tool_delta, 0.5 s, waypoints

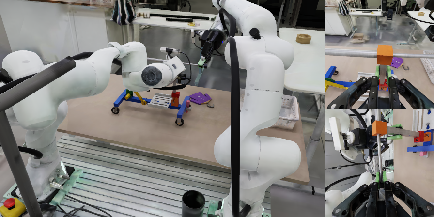R 166 538 1160, -48 50 -73, 13 86 50, 6. L 54 603 1182, 27 42 86, 96 -2 -29, 15. Camera 829, 0 55 83, 100 0 0

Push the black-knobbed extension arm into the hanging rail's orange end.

R514501503500500500494 L500500500500500500485
